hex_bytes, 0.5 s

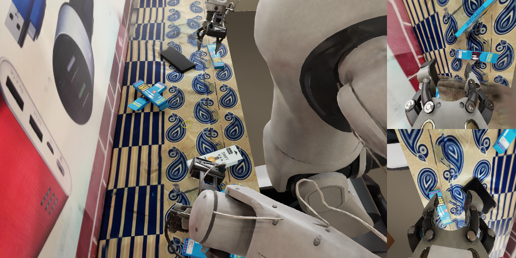R 54 710 1011, -18 90 -41, -98 -15 9, 63. L -4 633 277, -23 89 40, 94 30 -14, 62. Camera 797, 0 76 65, 100 0 0

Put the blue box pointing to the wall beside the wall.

5DD6C57EA9BF6A66347D194388A9606AD765A957D6
